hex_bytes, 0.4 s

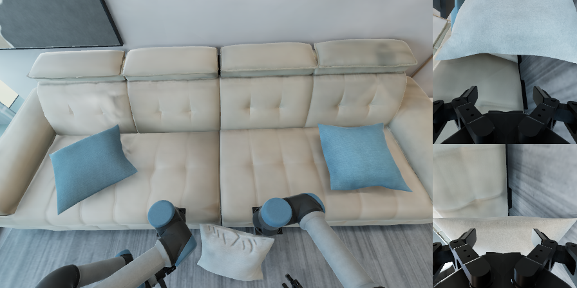R 341 1284 -82, -52 40 75, -5 87 -50, 85. L -254 1310 32, 74 28 61, 0 91 -42, 85. Camera 1516, -2 85 53, 100 3 0

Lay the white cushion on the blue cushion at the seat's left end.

8D6827AF18208007E30117F67EBAE479F784815003
